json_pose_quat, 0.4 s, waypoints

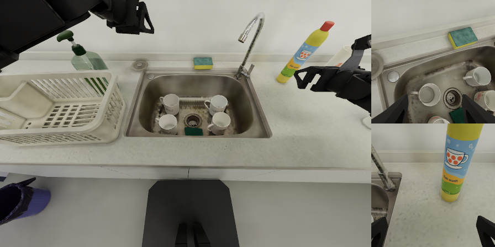R 570 -420 146, 91 -4 -41, -3 -100 1, 94. L 683 153 235, 60 -39 -70, -38 -91 18, 58. Base. Camera 220 24 413, 51 -1 -86, -2 -100 0
{"right": {"position": [0.570, -0.420, 0.146], "rotation": [0.015, 0.838, -0.010, 0.545], "gripper": 0.094}, "left": {"position": [0.683, 0.153, 0.235], "rotation": [0.157, 0.911, -0.146, 0.353], "gripper": 0.058}, "base": [0.000, 0.000, 0.000]}

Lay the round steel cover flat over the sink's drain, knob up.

{"right": {"position": [0.594, -0.445, 0.157], "rotation": [0.036, 0.818, -0.045, 0.573], "gripper": 0.095}, "left": {"position": [0.759, 0.242, 0.148], "rotation": [0.150, 0.926, 0.068, 0.340], "gripper": 0.057}}
